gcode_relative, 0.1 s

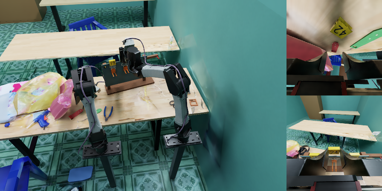R 493 50 300, 97 22 2, 22 -97 -1, 39. L 318 362 53, -8 28 -96, -67 -72 -15, 57. Camera -539 74 974, 69 -10 -72, -14 -99 0

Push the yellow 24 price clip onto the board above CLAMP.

T1 G91 G1 X0.0 Y0.0 Z0.0 A0.0 B0.0 C0.0 S26.9
